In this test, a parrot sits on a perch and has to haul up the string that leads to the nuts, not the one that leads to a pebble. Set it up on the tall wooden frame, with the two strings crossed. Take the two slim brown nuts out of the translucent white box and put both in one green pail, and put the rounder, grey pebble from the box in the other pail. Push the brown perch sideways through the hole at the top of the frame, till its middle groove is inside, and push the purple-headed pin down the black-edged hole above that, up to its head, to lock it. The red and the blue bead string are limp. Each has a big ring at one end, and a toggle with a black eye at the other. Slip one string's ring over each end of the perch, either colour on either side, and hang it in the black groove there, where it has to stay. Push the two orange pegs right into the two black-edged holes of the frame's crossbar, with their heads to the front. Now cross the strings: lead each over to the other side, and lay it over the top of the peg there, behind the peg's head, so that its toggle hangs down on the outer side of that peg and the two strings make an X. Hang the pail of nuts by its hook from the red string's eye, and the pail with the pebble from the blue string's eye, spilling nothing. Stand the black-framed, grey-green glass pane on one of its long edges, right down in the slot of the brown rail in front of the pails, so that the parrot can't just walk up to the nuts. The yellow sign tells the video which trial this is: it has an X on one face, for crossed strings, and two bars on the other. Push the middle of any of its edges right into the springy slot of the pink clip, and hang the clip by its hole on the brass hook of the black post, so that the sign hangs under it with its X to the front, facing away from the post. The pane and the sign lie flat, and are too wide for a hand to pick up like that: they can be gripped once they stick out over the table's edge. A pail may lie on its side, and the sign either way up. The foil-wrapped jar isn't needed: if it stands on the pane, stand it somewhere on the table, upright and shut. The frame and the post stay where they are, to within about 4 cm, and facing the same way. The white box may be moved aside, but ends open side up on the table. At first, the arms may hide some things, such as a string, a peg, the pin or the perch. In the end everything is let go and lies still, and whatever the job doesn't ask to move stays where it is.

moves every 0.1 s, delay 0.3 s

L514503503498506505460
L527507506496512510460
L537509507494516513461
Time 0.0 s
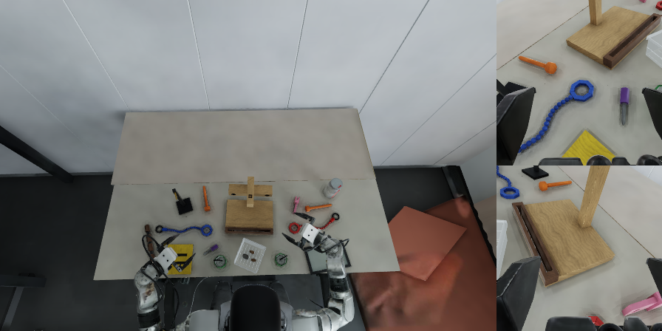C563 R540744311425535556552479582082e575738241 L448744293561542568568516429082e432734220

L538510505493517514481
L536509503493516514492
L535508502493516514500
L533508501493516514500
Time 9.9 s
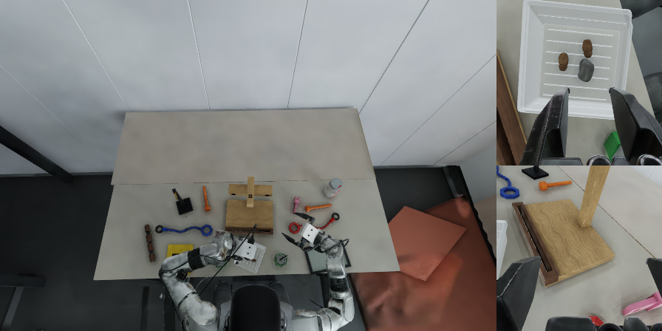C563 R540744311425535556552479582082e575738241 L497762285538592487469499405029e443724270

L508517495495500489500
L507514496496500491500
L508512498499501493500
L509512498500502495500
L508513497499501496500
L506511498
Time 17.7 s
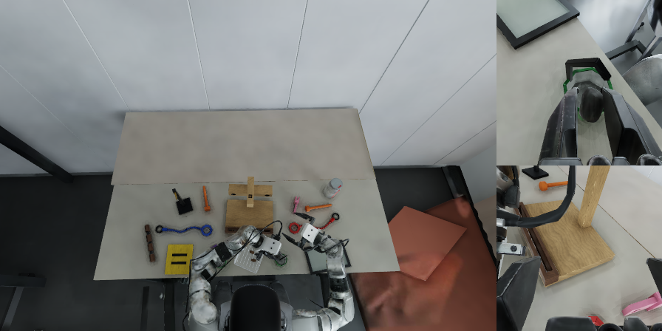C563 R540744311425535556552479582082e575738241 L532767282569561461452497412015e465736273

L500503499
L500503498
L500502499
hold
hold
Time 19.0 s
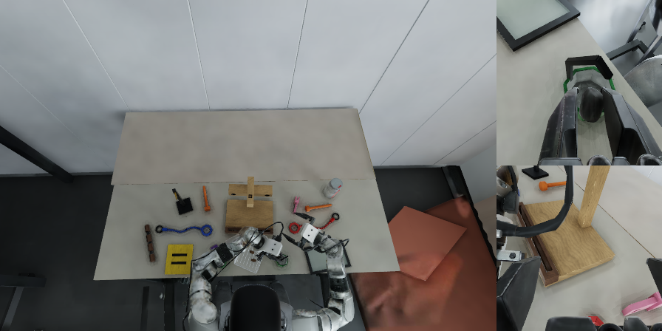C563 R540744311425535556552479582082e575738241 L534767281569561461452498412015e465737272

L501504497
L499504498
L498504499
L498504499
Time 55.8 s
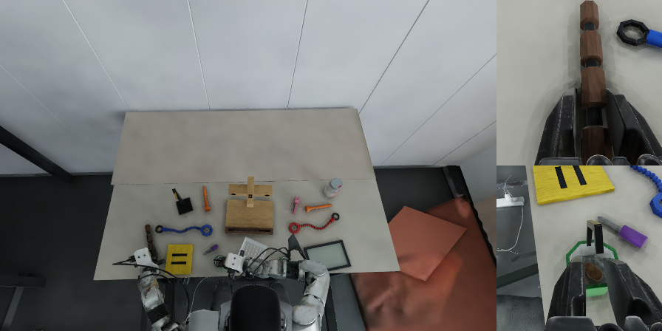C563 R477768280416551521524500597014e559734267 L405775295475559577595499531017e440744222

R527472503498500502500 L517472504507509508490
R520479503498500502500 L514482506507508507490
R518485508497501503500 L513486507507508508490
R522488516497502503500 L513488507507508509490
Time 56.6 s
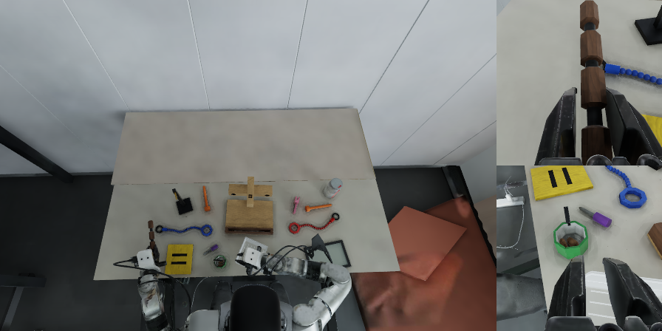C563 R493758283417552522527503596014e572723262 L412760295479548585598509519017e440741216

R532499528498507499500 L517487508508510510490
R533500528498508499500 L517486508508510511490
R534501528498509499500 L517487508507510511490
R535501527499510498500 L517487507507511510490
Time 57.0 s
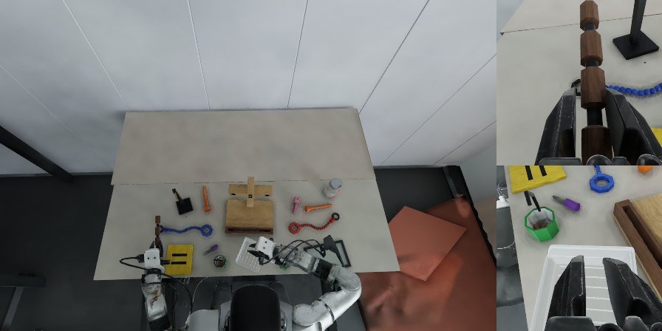C563 R504757291419554525533507594014e577719258 L418755298485537592598519508017e441741214

R537502526499510497500 L518487507508511510490
R537502525500510497500e505498492 L517487508508511510490
R539503523500511496500e505499491 L516488508507510510490
R541502522501512495500 L516488508507510510490
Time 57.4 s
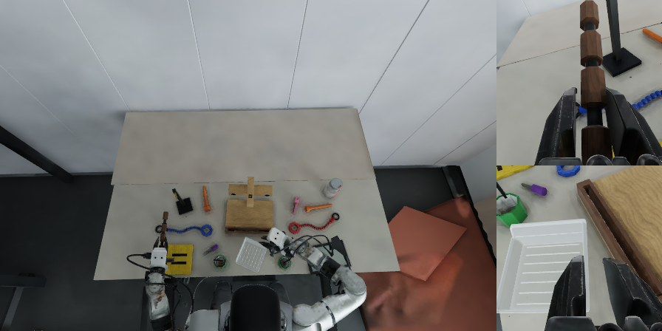C563 R516759299424557530542509590014e579716255 L424750301493527596595530498017e441742214

R543501520501512494500 L516487507507510510490
R543501516501512494500 L516487508508510510490
R545501513501512494500 L517487508508510511490
R544500511502512495500 L516488508508510510490
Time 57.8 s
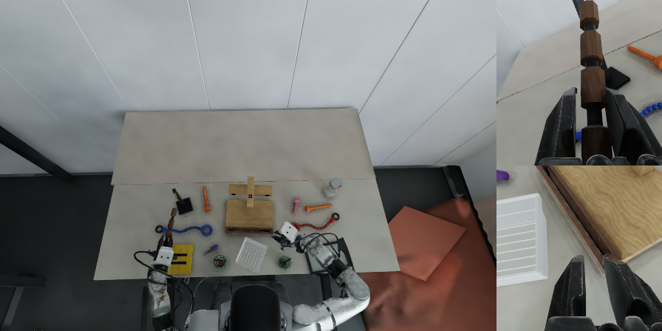C563 R529762304431562537553509584014e581715252 L429746304503519598590542490017e441742215

R544499507502512495500 L516488507507510510490
R545498505502513494500 L516488507507510510490
R544496504502513494500 L517488507507510510490
R529495505502509497500 L519486509508512511490
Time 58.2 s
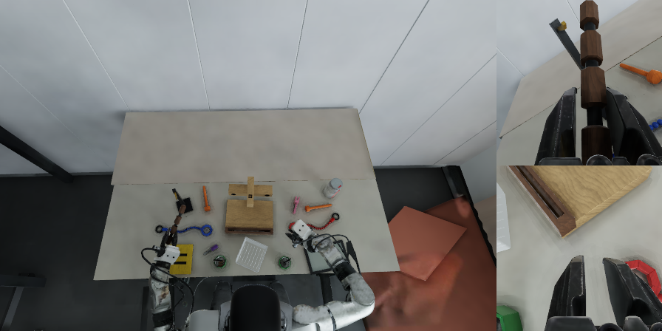C563 R543764306441567545564505577014e583713249 L435741307513510599583553484017e440742218

R515494505503505499500 L522484510510514513490
R507495505502502500500 L524482511511515514490
R505495504 L524483511511515515490
R505495505 L524483511510515515490
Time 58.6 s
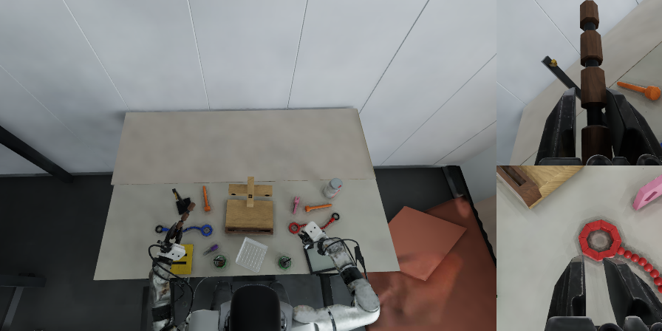C563 R554765306450571550572502570014e584710245 L441736310525503597573565479017e438742222

R505495505 L524484511510515515490
R504496504 L524484510510515514490
R502497502 L524484510510515514490
R501498501 L524484510510515514490
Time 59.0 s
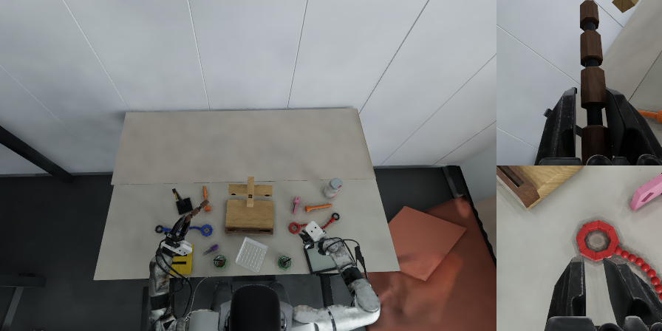C563 R555765306450570551572501569014e584710245 L450729315543497590555581477017e436741230

L524484511510515514490
L523485511510515514490
L523486511509515514490
L521487510509514513490
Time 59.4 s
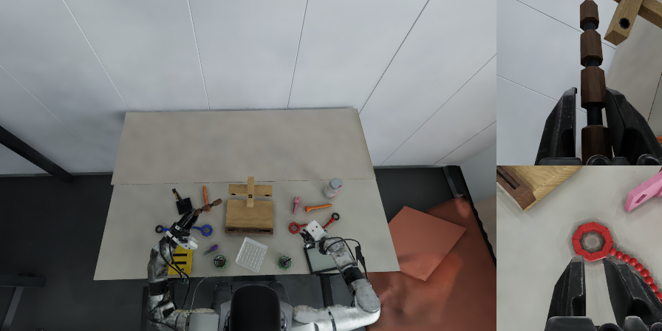C563 R555764307451570552573501569014e584709245 L459723319560494580535592480017e434738240

L518489509507512511490
L514492507505510509490
L511493505504508507490
L509494504504506506490
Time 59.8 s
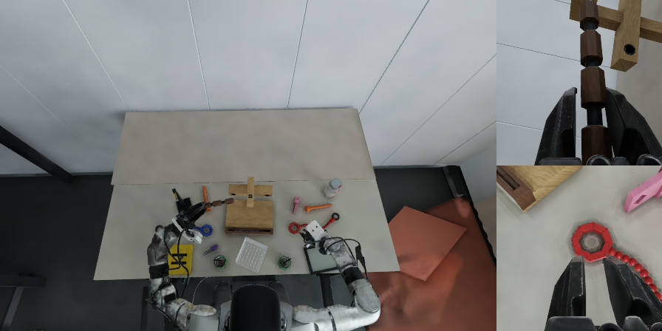C563 R555764307451570552573500569014e584709245 L468717322574496567516598488017e434733252

L507493504504505504490
L505495503503503502490
L505494502502503501490
L506494502503504502490
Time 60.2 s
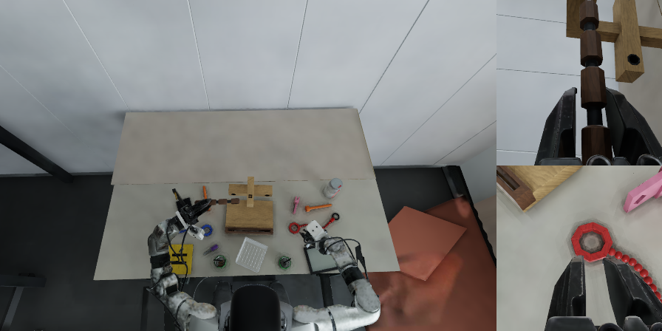C563 R555764307451570552573500569014e584709245 L472715324580500560505600492017e436730259

L507491503504505502490
L507492503503505502490
L506494502502503501490
L504495501
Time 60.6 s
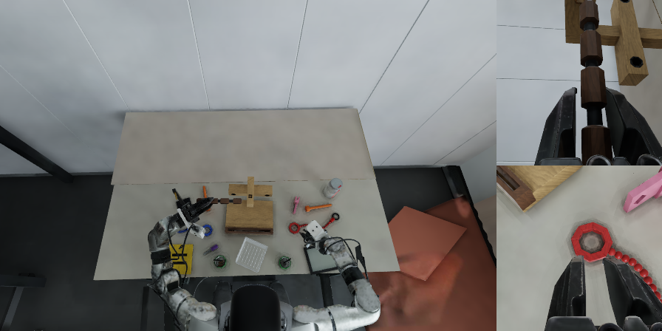C563 R555764307451570552573500569014e584709245 L474713325582502557501600495017e437728262

L502495501
L502494500
L502494500
L502495500
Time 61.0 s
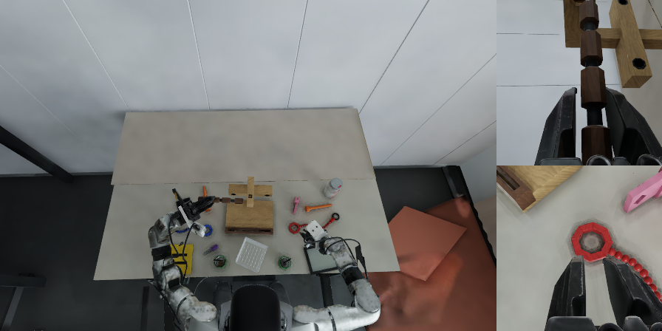C563 R555764307451570552573500569014e584709245 L475713326584504555498600496017e438726264

L501495500
L501497500
hold
hold
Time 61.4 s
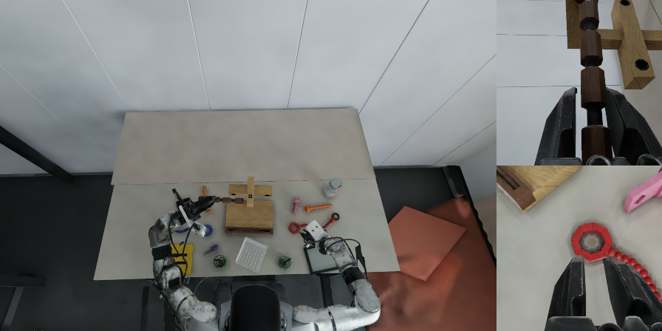C563 R555764307451570552573500569014e584709245 L475712326584503554498600497017e438726264

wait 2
L502498500
L505497499500498500490
L505497499
L503498499
hold
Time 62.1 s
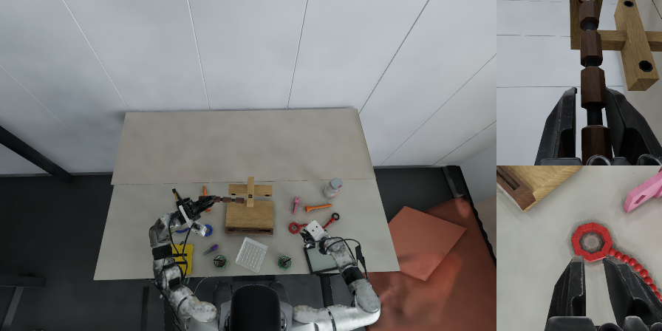C563 R555764307451570552573500569014e584709245 L476712326584502554499600498017e438726265

hold
hold
hold
L499501499500498501490
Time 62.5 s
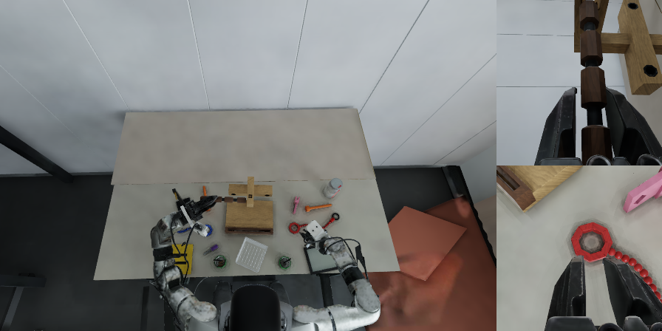C563 R555764307451570552573500569014e584709245 L477711325584501555500600498017e438727264

L499501498
hold
hold
hold
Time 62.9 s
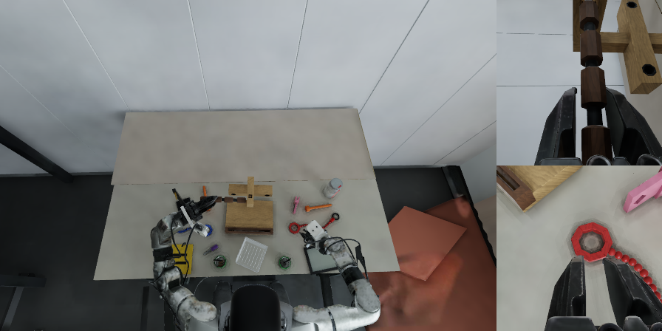C563 R555764307451570552573500569014e584709245 L477711325583502556499600498017e438727263

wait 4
L501500500499499500490
L503500500
L506499500
L507499500
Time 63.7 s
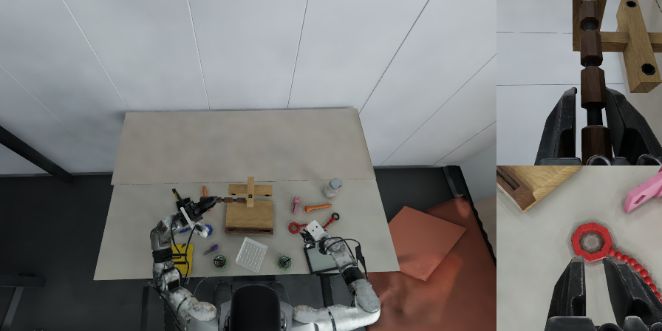C563 R555764307451570552573500569014e584709245 L477711325583502556499600498017e438727262

L509500500
L511501500
L514501500
L517500500
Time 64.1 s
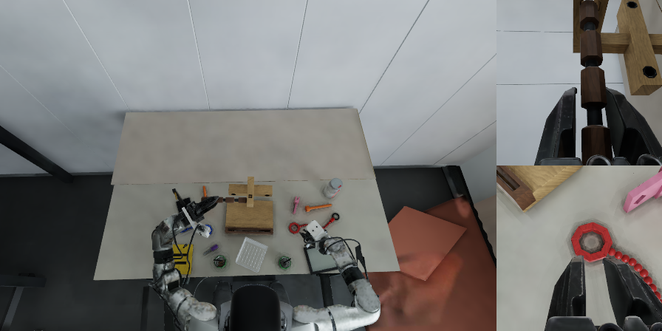C563 R555764307451570552573500569014e584709245 L478711325582503557499600497017e437728262

L519500500
L520500500
L520500500
L520499500
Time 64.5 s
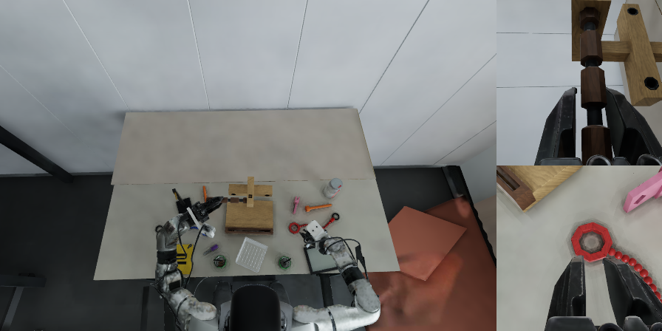C563 R555764307451570552573500569014e584709245 L482711325582503557498600497017e438730262

L519499500
L519499500
L519499499
L517499499
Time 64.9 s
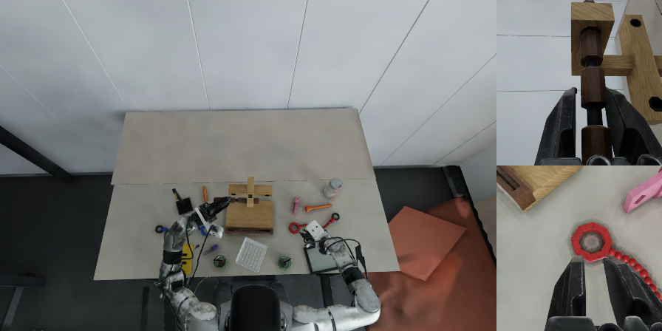C563 R555764307451570552573500569014e584709245 L489711325582503557499600497017e440731263

L514499500
L510499500
L509499500
L510499499
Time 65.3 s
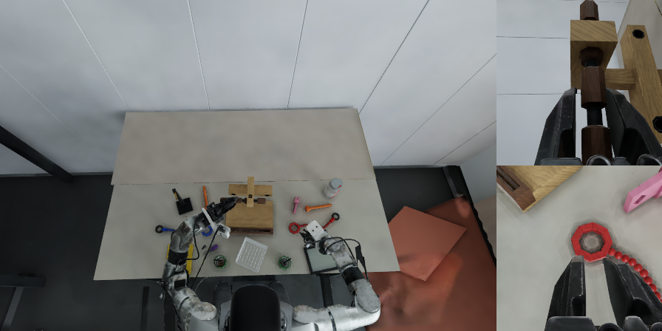C563 R555764307451570552573500569014e584709245 L494711324582503558499600497017e442733264

L511499499
L512498499
L509498500
L506499499
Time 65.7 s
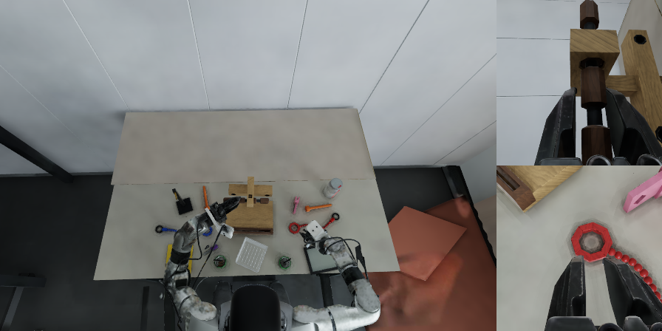C563 R555764307451570552573500569014e584709245 L496711324582503558499600497017e443733264

L504499499
L504498499
L504499499
L503499499
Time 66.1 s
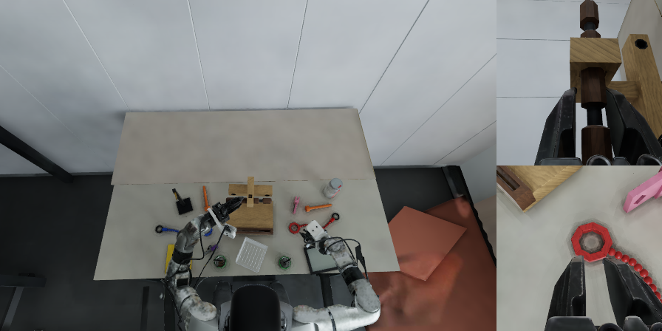C563 R555764307451570552573500569014e584709245 L498711324582503558499600497017e444734265

L502499499
L502499499
L501499500
hold
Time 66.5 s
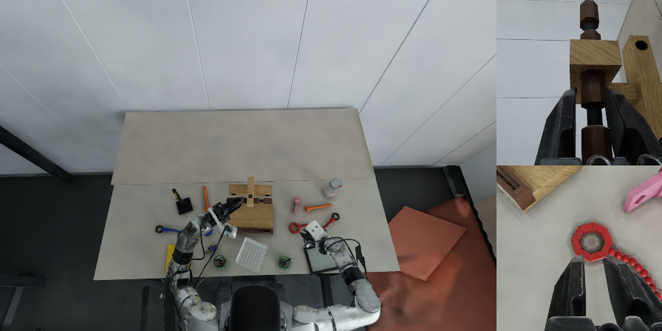C563 R555764307451570552573500569014e584709245 L499711324582503557499600497017e444734265

hold
hold
L501499500
L502499500
L502499500
L502499500
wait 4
L500499500500500500517
L500499500500500500517
L500500500500500500512
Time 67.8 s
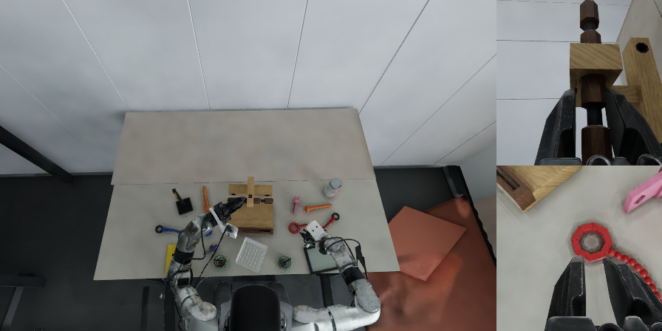C563 R555764307451570552573500569014e584709245 L500711324582503557499600497017e445734265

L499503500
L499503500
L499503500
L495502498
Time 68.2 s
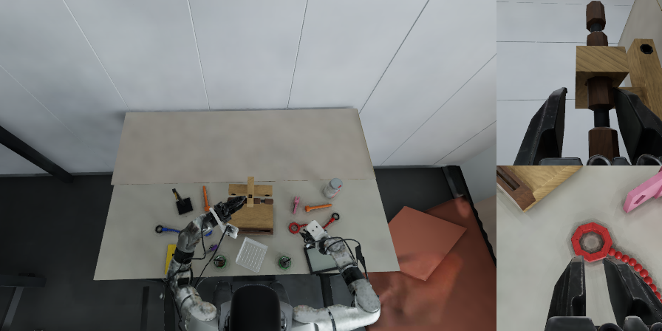C563 R555764307451570552573500569014e584709245 L500710324582502557499600498033e445734265

L491501495
L484500490
L480498486
L476502480498500500500
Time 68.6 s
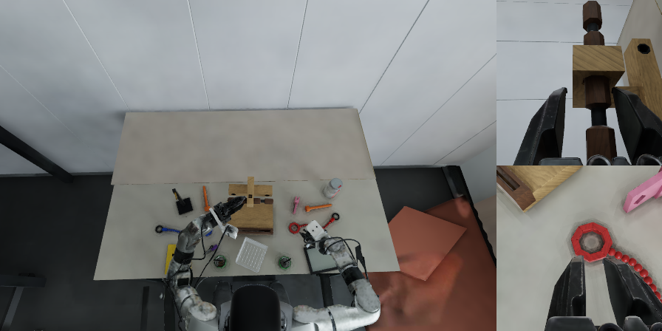C563 R555764307451570552573500569014e584709245 L499711324582502557499600497033e444734265

L475506475496499500500
L477514473491496501500
L480518473488494501500
L487513481490495500500
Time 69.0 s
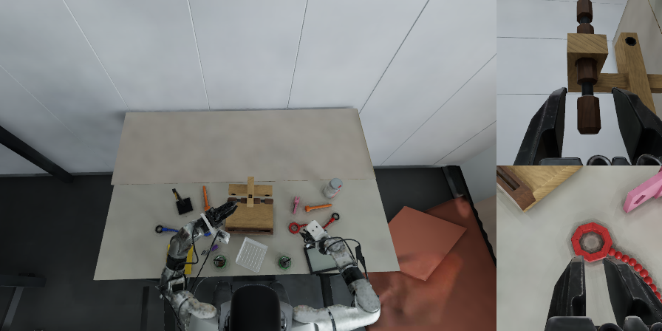C563 R555764307451570552573500569015e584709245 L492713319581504558499600494033e440735259

L488514484488494501500
L486519485485492502500
L484526485481490503500
L486524488480489503500
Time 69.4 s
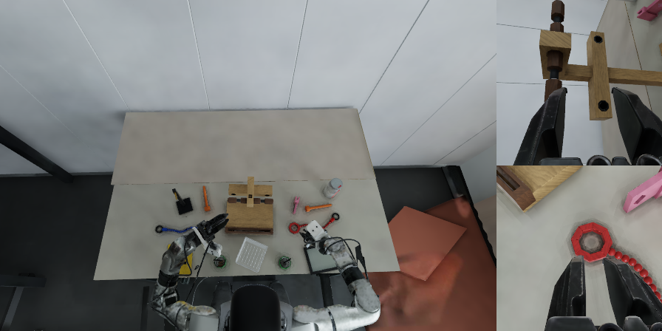C563 R555764307451570552573500569015e584709245 L485719311578513561498598481033e434736247

L487522491480489503500
L488522493479489503500
L489522494479489503500
L489523495478488503500
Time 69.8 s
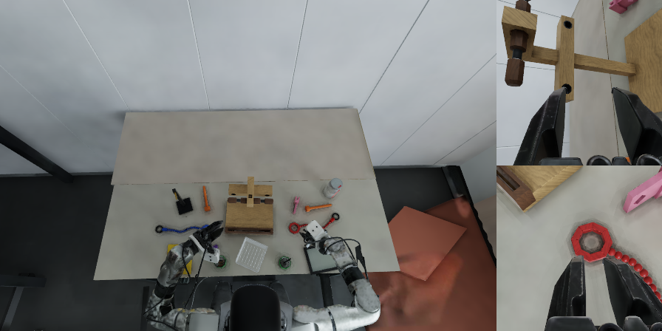C563 R555764307451570552573500569015e584709245 L480727306570530565498592460033e432736240

L490523496478488503500
L490524497477488503500
L491523497478489503500
L491523497478488503500
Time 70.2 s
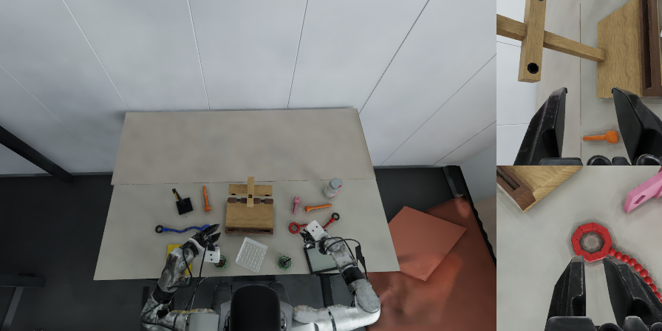C563 R555764307451570552573500569015e584709245 L477734304561547564501580440033e430733239

L491523497477488503500
L490522497477488503500
L490523496477488503500
L489523496477487504500
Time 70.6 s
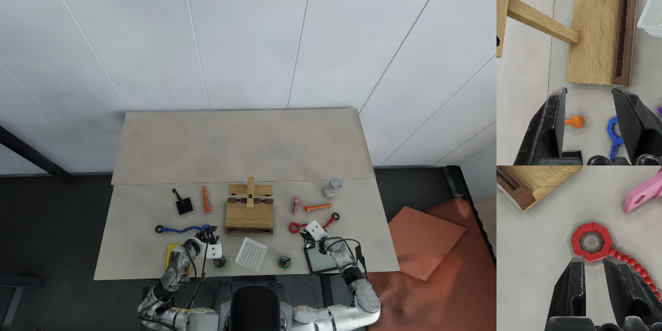C563 R555764307451570552573500569015e584709245 L475740303552564557507563423033e429728242

L489523496476487504500
L488523495476486504500
L487524494476486504500
L487523494477486504500
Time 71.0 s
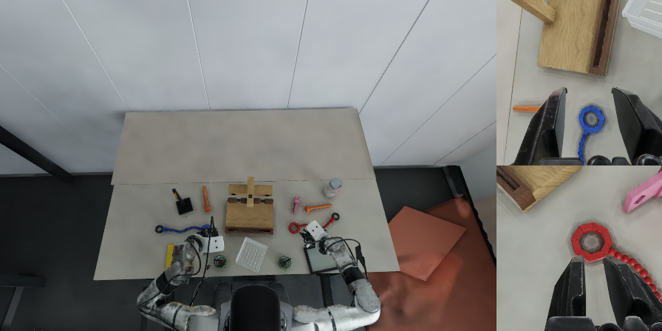C563 R555764307451570552573500569015e584709245 L474745301543578545514543411033e429724249

L487521494477486504500
L488520493477486504500
L489519492479487504500
L490517493481489504500
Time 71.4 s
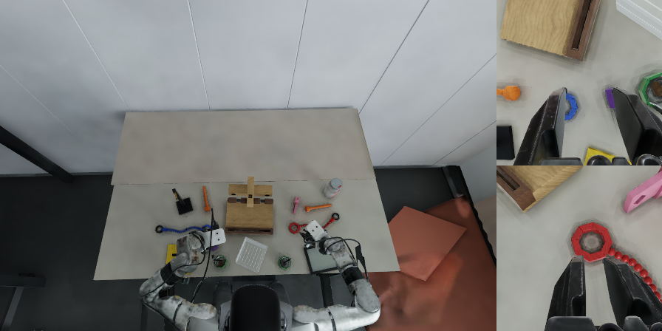C563 R555764307451570552573500569015e584709245 L472751299535589528525520405033e431721255

L491514494485491503500
L493509497491493502500
L494508497492494502500
L495507498492494502500
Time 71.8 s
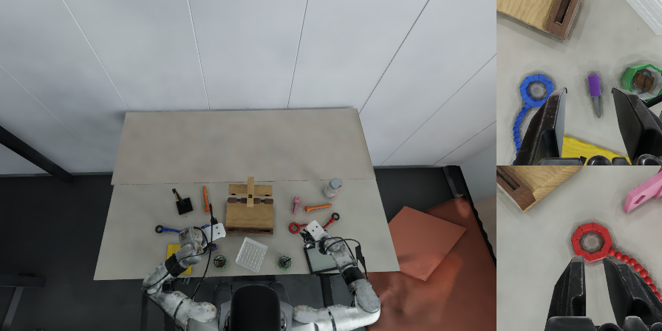C563 R555764307451570552573500569015e584709245 L470756297529595511536500407033e433719260

L494508498490493502500
L493508497490492502500
L494506499493494502500e501492504
L496503500497496501500e500493502
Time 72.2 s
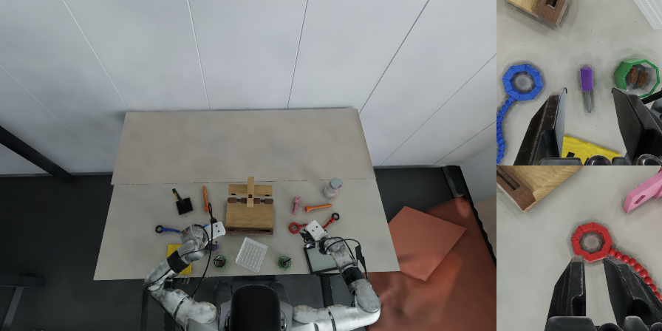C563 R555764307451570552573500569015e584709245 L469759295527596502541491409033e434719262

L497502500
L497501501
L496500502
L496500502
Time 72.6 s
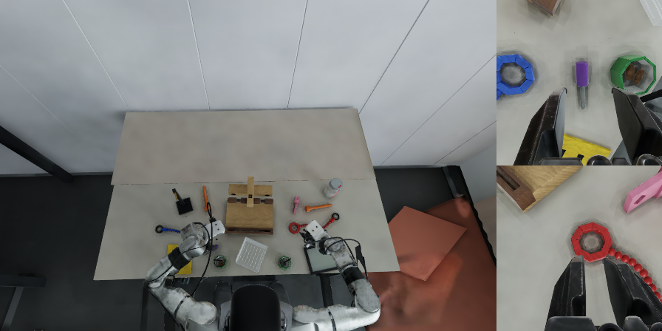C563 R555764307451570552573500569015e584709245 L468760294526597496545484412033e435717264

L497500502
L498500502
L498500501
hold
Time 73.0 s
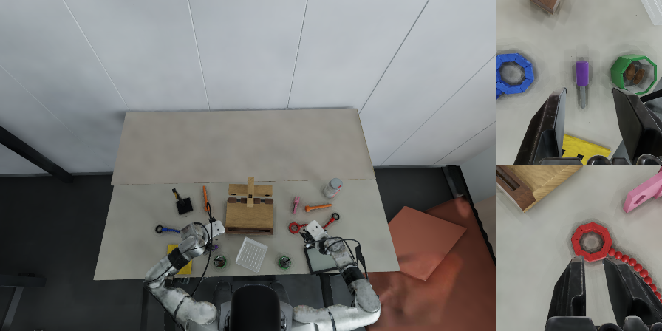C563 R555764307451570552573500569015e584709245 L468761294525597496545485412033e435717263

hold
hold
hold
L503511501500501500492
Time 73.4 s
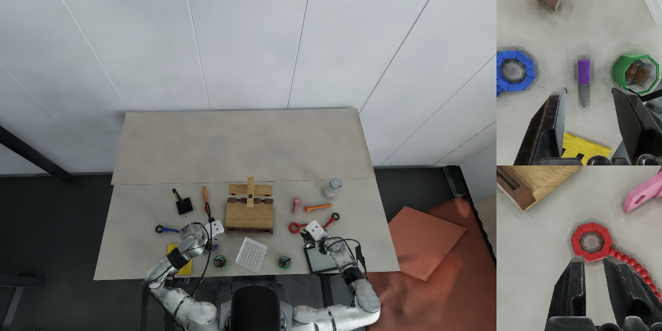C563 R555764307451570552573500569015e584709245 L467761294525597496546485413033e435717263

L505521501500501500492
L506521501
L505518501
L504515501
L504515500
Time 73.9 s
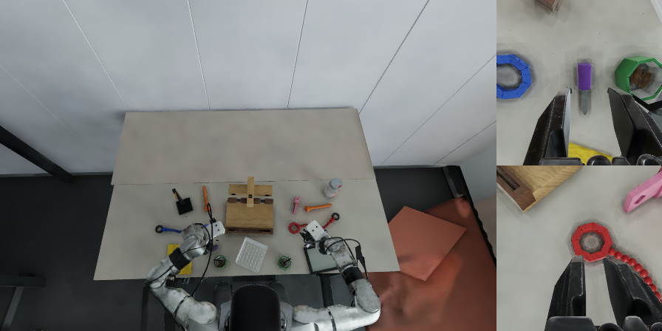C563 R555764307451570552573500569015e584709245 L468765294525597495546484413026e435720263

L503510501
L503509501
L503508500
L503509500
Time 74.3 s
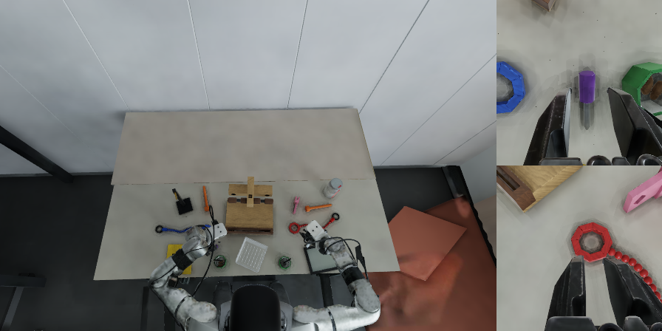C563 R555764307451570552573500569015e584709245 L469770294525597496546484413026e436723263

L503509499
L503509500
L503507499
L502504500
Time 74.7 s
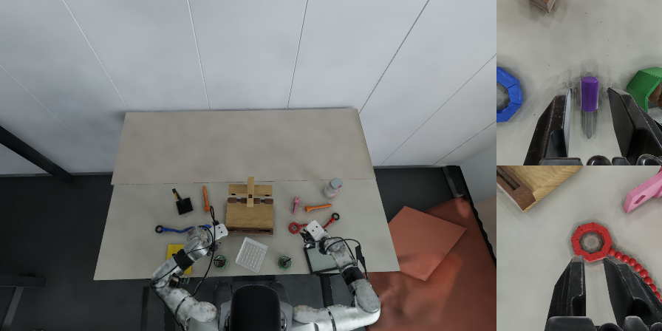C563 R555764307451570552573500569015e584709245 L470773295525597496546485413026e437725263

L501503499
L502502498
L502502498
L502501498
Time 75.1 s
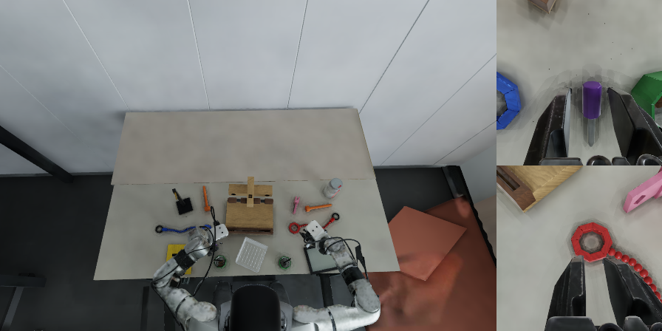C563 R555764307451570552573500569015e584709245 L470775295525597497546485413026e437726263

L501501498
hold
hold
hold
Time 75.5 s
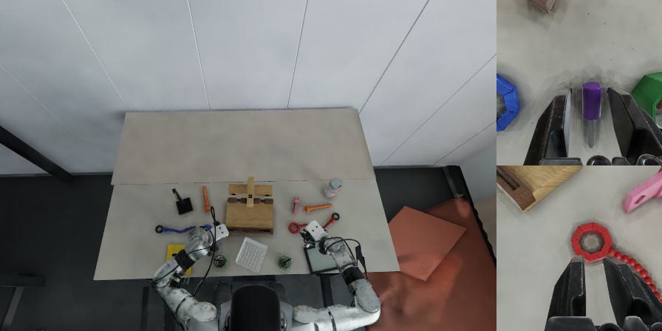C563 R555764307451570552573500569015e584709245 L470775295525597497546485413026e437726263

hold
L500500500500500500479
L500500500500500500479
L500500500500500500490
